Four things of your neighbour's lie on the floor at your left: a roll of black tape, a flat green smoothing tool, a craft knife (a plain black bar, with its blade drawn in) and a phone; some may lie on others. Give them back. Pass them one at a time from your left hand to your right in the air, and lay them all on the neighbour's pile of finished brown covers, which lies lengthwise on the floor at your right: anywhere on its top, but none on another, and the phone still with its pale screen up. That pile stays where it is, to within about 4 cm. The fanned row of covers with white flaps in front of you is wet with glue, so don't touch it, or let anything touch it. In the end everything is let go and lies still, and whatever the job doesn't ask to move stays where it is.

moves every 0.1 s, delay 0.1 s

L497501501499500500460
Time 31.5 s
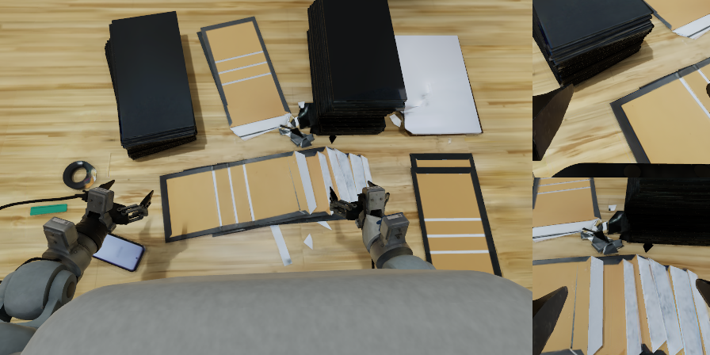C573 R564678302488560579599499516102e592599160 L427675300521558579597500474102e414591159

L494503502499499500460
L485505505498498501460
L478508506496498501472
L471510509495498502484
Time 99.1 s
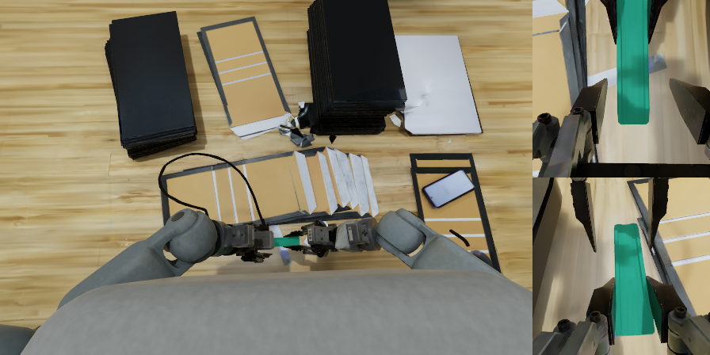C573 R522700264422562498497500600025e627605204 L514701263555584501502500400051e408618203

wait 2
R504500499 L498496501
R507500499 L496493500
R518500500 L490487500
R525500501 L486482499
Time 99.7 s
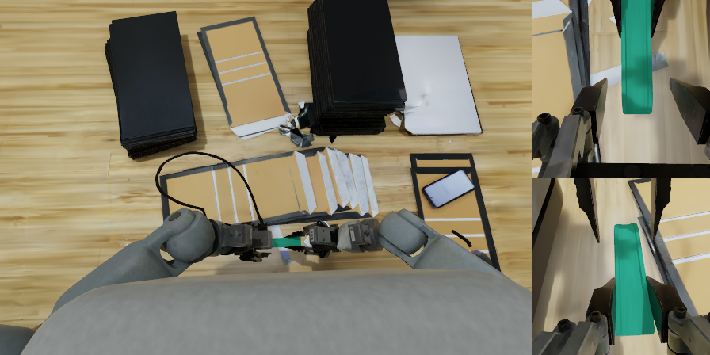C573 R524700264421562498497500600025e628604204 L513699263555584501502500400051e406617202

R533502501500505500490 L480484499500499501500e491488488
R535501501500509500490 L476487497e491486484
R536503497499513499490 L472494496
R534502498500516500490 L469499497500499502500
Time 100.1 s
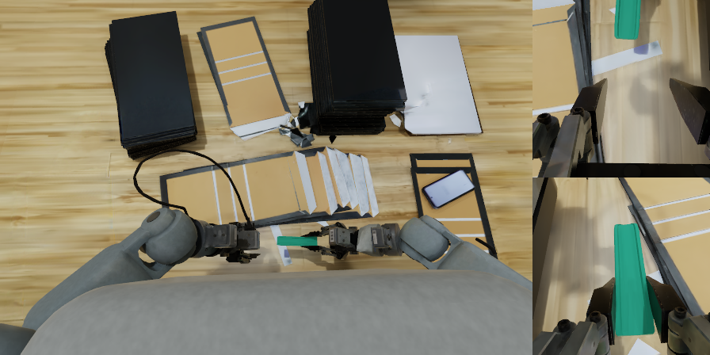C573 R536700265421561505507500600025e632597201 L505693263554584502503500400051e402611199

R534502495499517500490 L467502496
R535502495499518500490 L468502495500499501500
R534501497500519500490 L467504496500499502500
R534502496499519500490 L467504495499499502500e489481489
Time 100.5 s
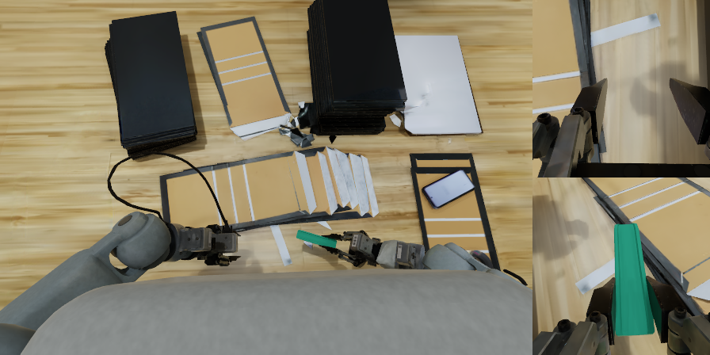C573 R550700265425561526533500595025e635587193 L492694261553585502504500400051e395602195

R534502496499518500490 L467504495499498502500e489480490
R534502496500518500490 L466505495
R534501496500519500490 L466505495500499502500
R534502496499519500490 L465506495
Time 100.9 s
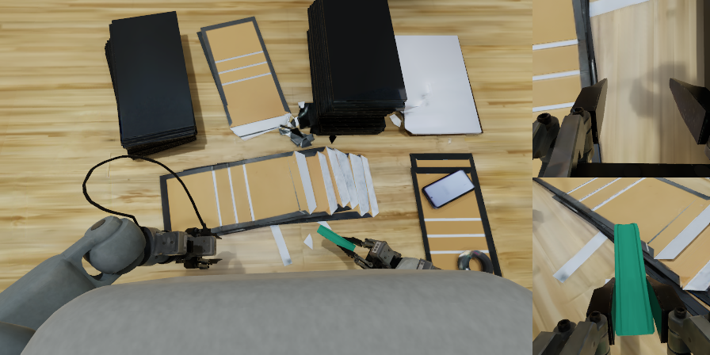C573 R564701265434560545557500582025e634580185 L479695260551586503506500400051e389594192

R533501497500519500490 L466505495500499502500
R534501498500519500490 L465505495499498503500
R534501497500519500490 L466505495
R534501498500518499490 L465505495
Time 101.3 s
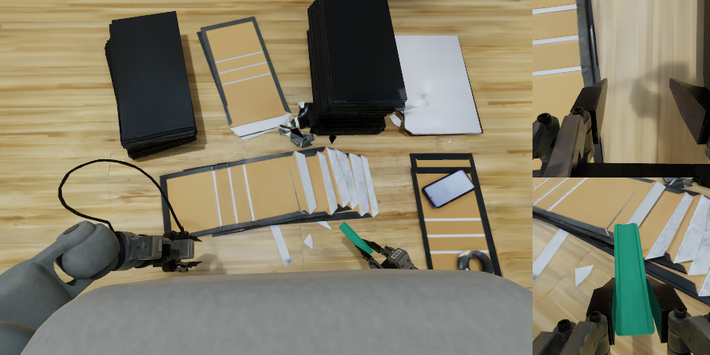C573 R577701264449560562578501563025e630577176 L466696258549587504507500400051e385585191

R533501497500518500490 L464506495500498502500
R533500499500519500490e479500476 L464506495500498503500
R534501498500519500490e477501476 L466505494
R534499499501519500490 L465504495499499502500
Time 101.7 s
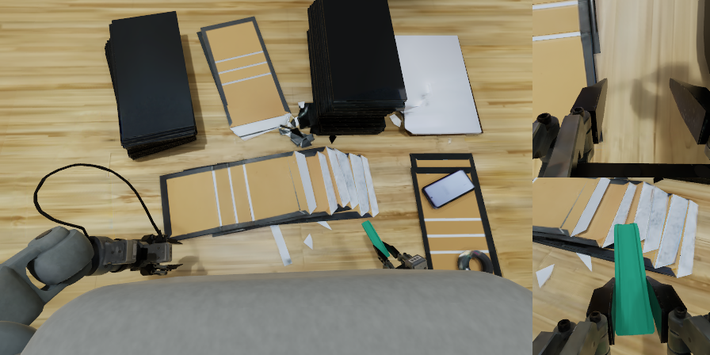C573 R591701263468560573592501539025e623576168 L453697257548588505509500400051e381576191

R535499500501519499490 L465505494499498502500
R533500499501519500490 L465505495
R532501500501519500490 L466506492499499502500
R533501500500519500490 L465506491499498503500
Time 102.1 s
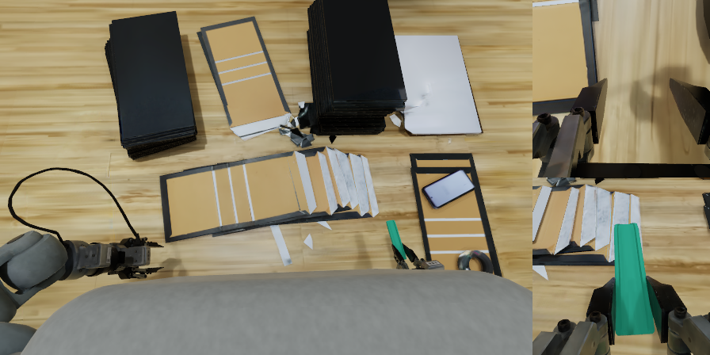C573 R605702263490560580599501512025e615577161 L440699255546588505510500401051e379570190

R532502504500519500490 L469505486499498502500
R530502510501518500490e477515491 L469506484500499502500
R528503515502518500490e476521494 L470507482500499502500
R530504517502519499490 L470507481499498502500
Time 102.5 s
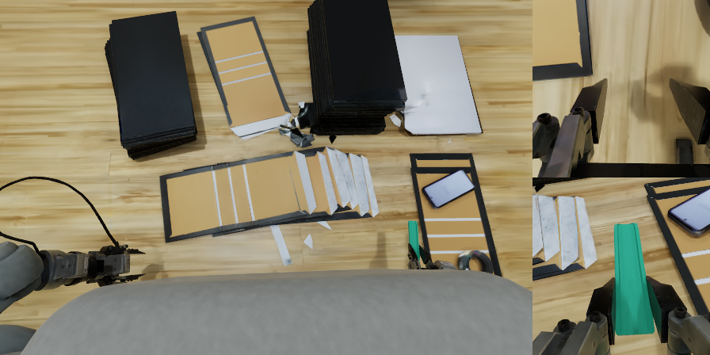C573 R618704263512560579599501485025e607581157 L428701250544590505511501401051e379565188

R529505518501519499490 L471507480499498502500
R528506518501519500490 L470506481
R528504519502519500490 L470506480499498502500
R528505518502519500490 L469507480499498503500
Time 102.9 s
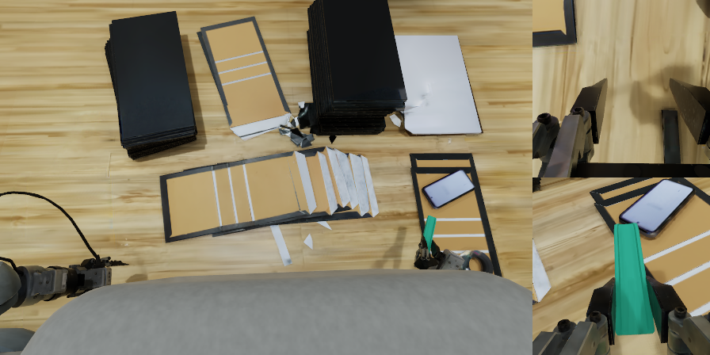C573 R631707269534560573591500458025e600591158 L417703243543590506513500401051e380562185

R529506517502519500490 L471507480
R529506517501519499490 L471506480499498502500
R529506517501519499490 L470506480499498502500
R528506518502518500490 L471506480500498502500
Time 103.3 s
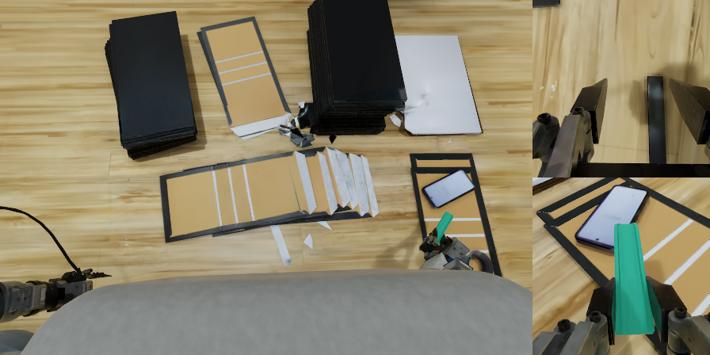C573 R642710274553559560575500434025e593602163 L406705236540591506514500401051e381561182

R517503512501510500490 L481505488
R516502511501509499490e503514516 L484504488
R519504508500512499490e503516519 L483503489
R517503514501511500490 L480505487499499502500
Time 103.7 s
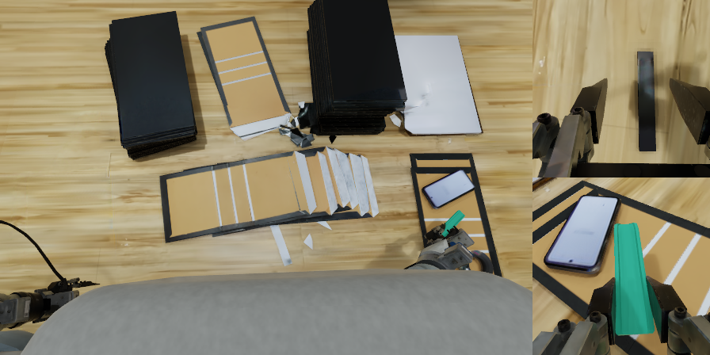C573 R651712277564559550561500421025e590611170 L398706231539592507515501401051e382560181

R508502509501506500490 L488503492
R508502506501505500490 L492502493
R510502504500506500490e505507512 L491502493
R510500506501506499490e508506513 L490503492
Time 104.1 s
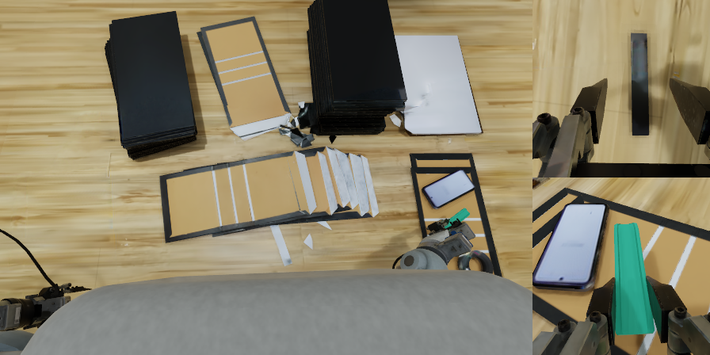C573 R655714279569559543553500415025e590616176 L394707228538592506516500401051e382560180

R508500507501505499490 L492502494
R506503505500504500490 L493502494499499501500
R505501505 L495502496
R505501503500503500490 L495502495
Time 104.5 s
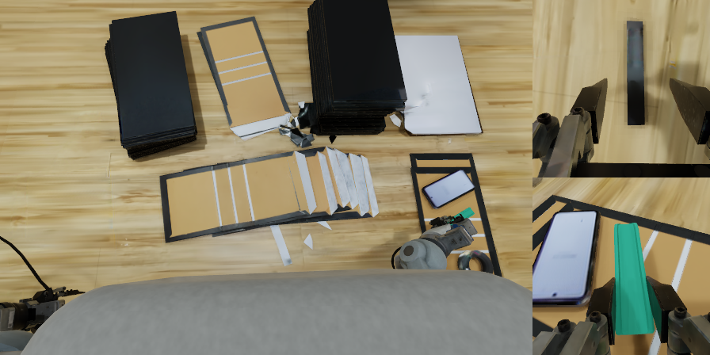C573 R658714281572558539547500412025e591618180 L391708226537593506516500401051e382560180

R507501503500505500490 L494502494e498497503
R505500504501504500490e506503508 L496502495e497497504
R503499503e508499504 L498501496
R501499502 L500500497
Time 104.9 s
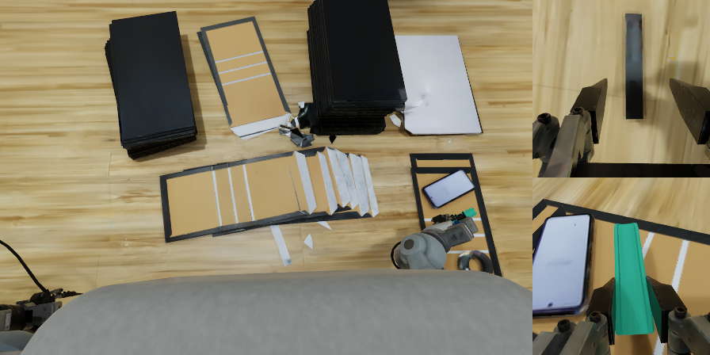C573 R660714282574558535542501409025e592619182 L389708225537593506517500401051e382560181

L500500498
hold
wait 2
R503505502 L499506499
R505509503 L498512499
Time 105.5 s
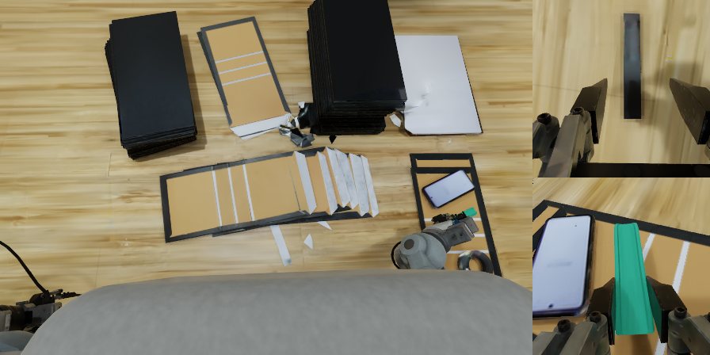C573 R660715282574558535543501410025e593619183 L389709225537593506517500401051e382560182

R510518506 L497523499
R514525508 L496531500
R510517504 L497521500
R505512501 L498519500
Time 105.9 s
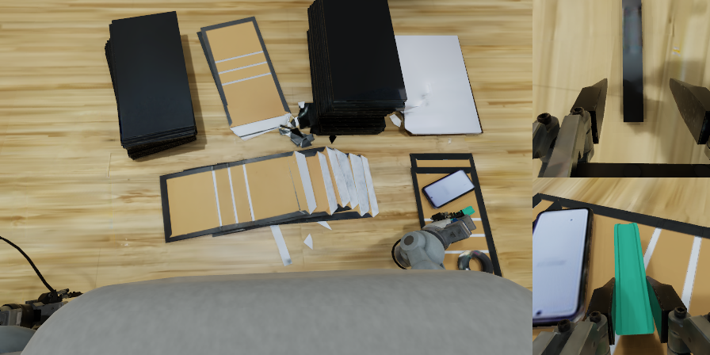C573 R664721284574558535543501410025e593622188 L388717224537593506516499401051e382568183

R503511502 L498521501
R503511502 L499522500
R501507500 L499512500
R500505500 L499510500
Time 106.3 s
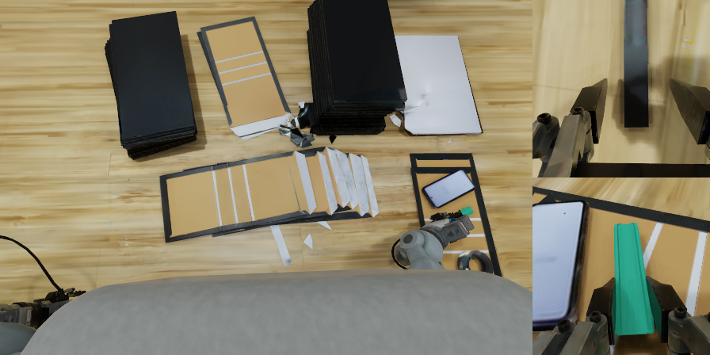C573 R666725285574558535543501409025e593624192 L387724224537593506517500401051e384575184

R499506500e504500503 L500511499e500508505
R499506501e504500504 L501511499e500508506
R499504501 L500509499
R499504501 L500508501
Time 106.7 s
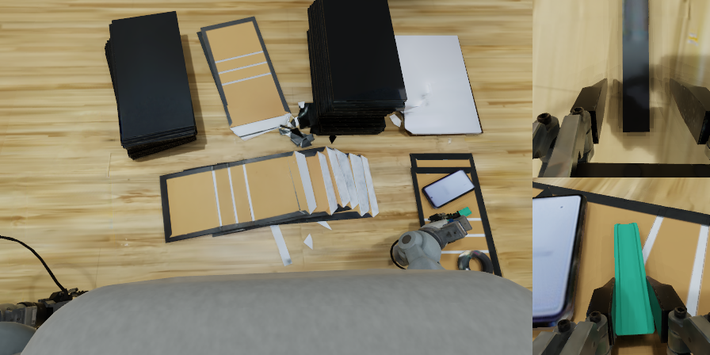C573 R666727285574558535542501409025e594624193 L387728224537593506517499401051e384578186

R500503501 L501506500
R499503500 L501506499
R499503500 L501507499
R499504500 L502507499
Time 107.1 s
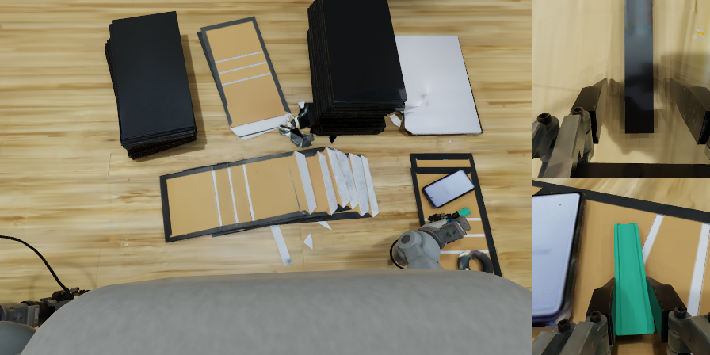C573 R666728285574558535542501409025e594624194 L387730224537593506517500401051e385581186

R499502501 L501504500
Le498499504
Le497498504
hold
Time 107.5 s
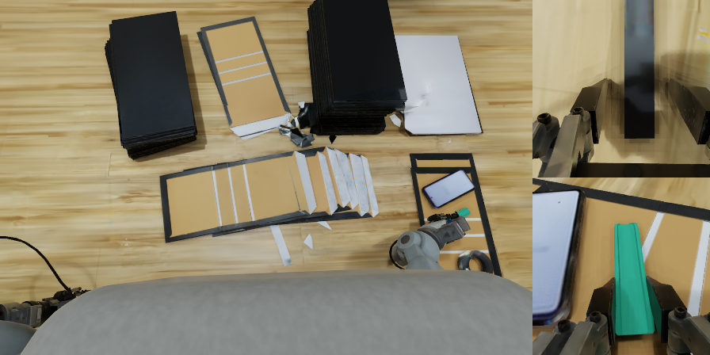C573 R666729285574558535542501409025e594625194 L387732224537593506517500401051e385582187

hold
hold
R499500501500499500521 L500500500501500500460
R500500500500499500521 L500500500501500500460
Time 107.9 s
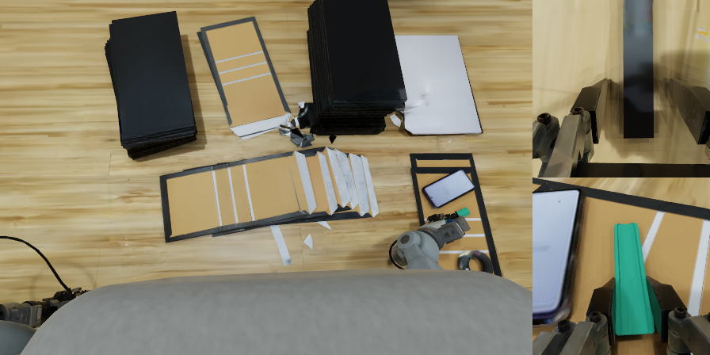C573 R666729285574558535543501410026e594625194 L387732224537593506517500401046e385582187

R500500500500500500518 L500500498500500500460
R501500499499500500506 L501500499500500500478
L501500499500500500478
L501500499500500500478
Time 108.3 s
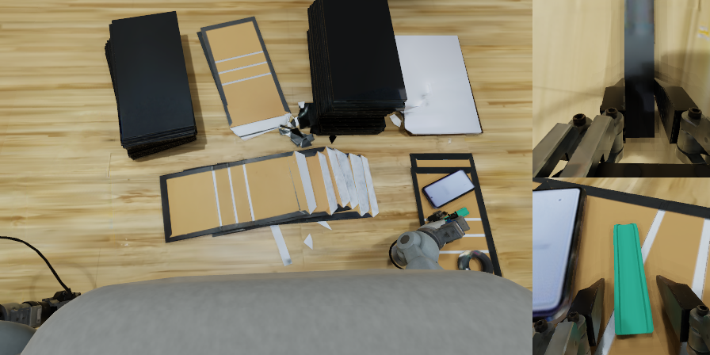C573 R666729285573558535543500410045e594625194 L387732224537593506517500401023e385582187

L500500500
L500500501
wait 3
R499496499 L500497501
R498493499 L500493501
R497484499 L500483501
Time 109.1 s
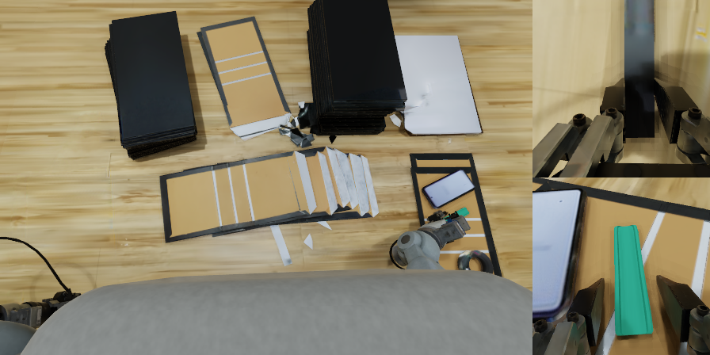C573 R665728285573558535543500410045e594624193 L387731224537593506517500401023e385580187

R496476498 L499475501
R493470498501498500500 L503471503
R490469498501496500500 L507471505
R485473495500491500500 L514476511500501499490
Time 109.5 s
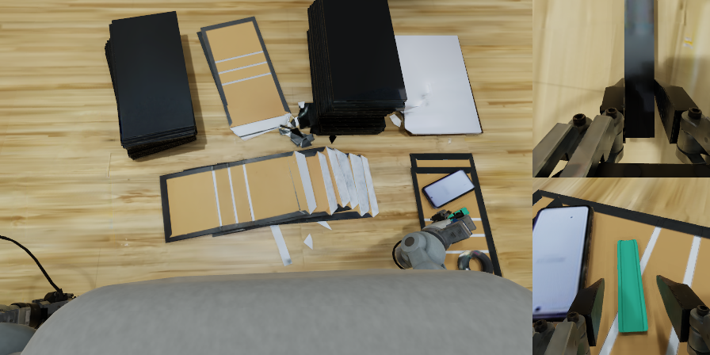C573 R663719284573558536545500411045e596620186 L387722225536593507517500402023e381571187

R481478495500487500500 L518481516500502498490e490480512
R476484491499483501500 L522485520e492486513
R472487491499481502500 L522488522
R472488490499480501500 L525488521500501498490
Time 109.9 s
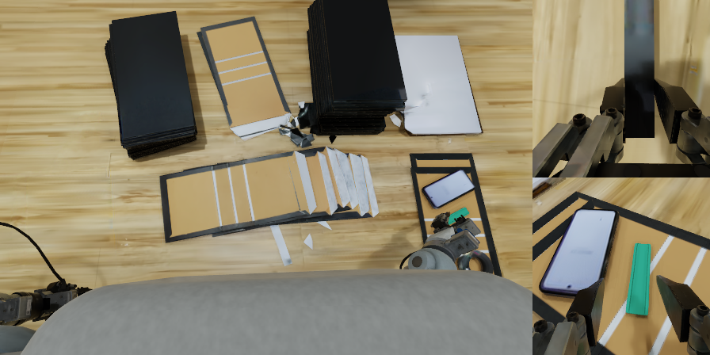C573 R655711282563559550562501421045e601609175 L394715232538592506516500401023e378563191

R472488490499480501500 L525488522500502497490
R473488489498481501500 L523488523
R473488490498481501500 L523488525501501499490
R473488491499480501500 L524487525501502498490
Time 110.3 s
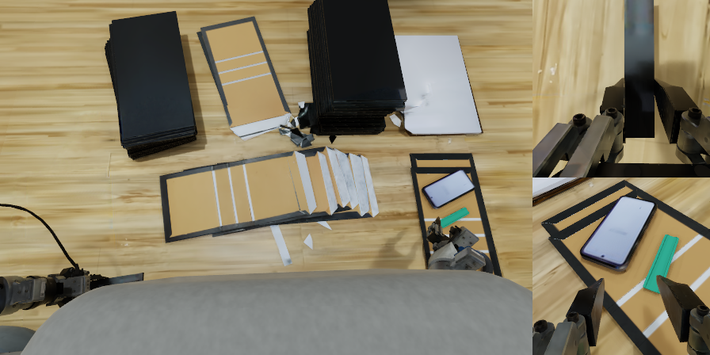C573 R643706279546561565581500442045e608595167 L403710240540592506515500401023e376561194

R473488490499480500500 L525487522500502498490
R474489489498481500500e515470494 L525489522
R473489490498481501500 L527490521501501498490
R475487490499481500500 L530492515501502497490
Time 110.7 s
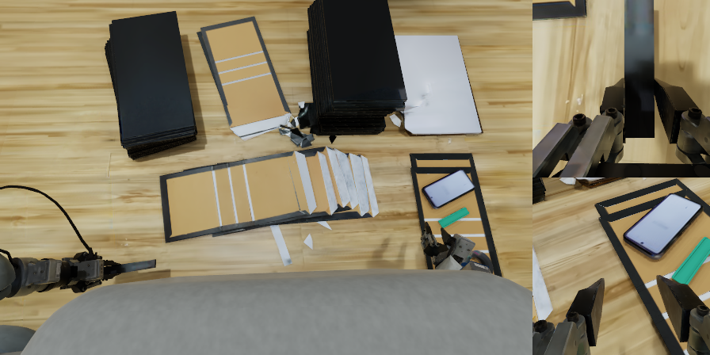C573 R631701276525562574595501468045e616583165 L412706249541591505514500401023e375561196

R475487491499481500500 L531495510
R474489490498481500500 L534497506
R474488492499480500500 L536497505500502498490
R473490493499480500500 L537497504500502497490
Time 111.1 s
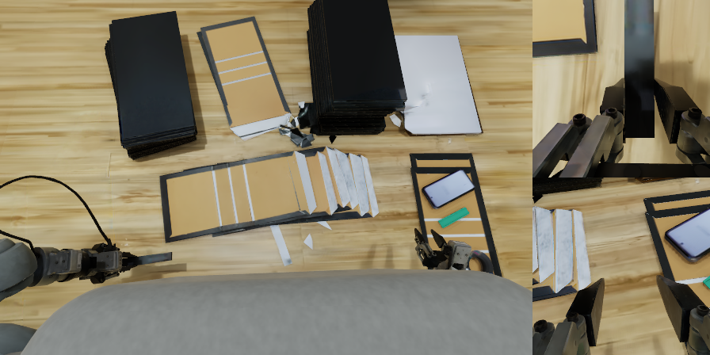C573 R620696273503564577600500496045e623572167 L424704253542590505512500401023e376564197

R473492494498481500500 L535497505
R471494496498481500500 L536498504500501498490
R470496497499480499500 L537497504500501497490
R470497498499480499500 L536497504
